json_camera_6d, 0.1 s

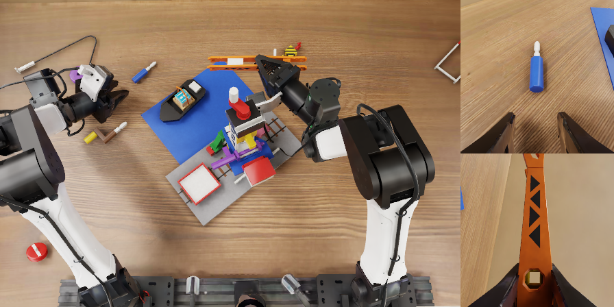R 67 -203 864, -66 -70 26, -9 -28 -96, 22. L -279 -162 966, 62 -45 64, 73 64 -24, 32. Camera 890, -1 -31 -95
{"right": {"position": [0.067, -0.203, 0.864], "rotation": [-0.745, 0.656, -0.121, -0.088, -0.276, -0.957], "gripper": 0.022}, "left": {"position": [-0.279, -0.162, 0.966], "rotation": [0.304, -0.615, -0.728, 0.725, 0.645, -0.242], "gripper": 0.032}}

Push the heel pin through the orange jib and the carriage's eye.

{"right": {"position": [0.068, -0.203, 0.864], "rotation": [-0.745, 0.656, -0.121, -0.088, -0.277, -0.957], "gripper": 0.000}, "left": {"position": [-0.274, -0.165, 0.963], "rotation": [0.304, -0.614, -0.728, 0.725, 0.645, -0.241], "gripper": 0.032}}
